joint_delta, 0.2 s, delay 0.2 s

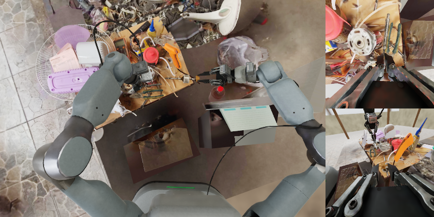R joints -148 -49 95 63 81 8 -64, 594 -61 105, 3 91 -41, 100 -4 0, 27. L joints 110 64 -52 -79 -77 22 55, 557 215 73, 5 -19 -98, -97 -26 0, 5. Camera 278 107 1055, 17 0 -99, 2 -100 0

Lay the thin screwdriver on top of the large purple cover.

R526508495578489457591473 L482497507513510496532495
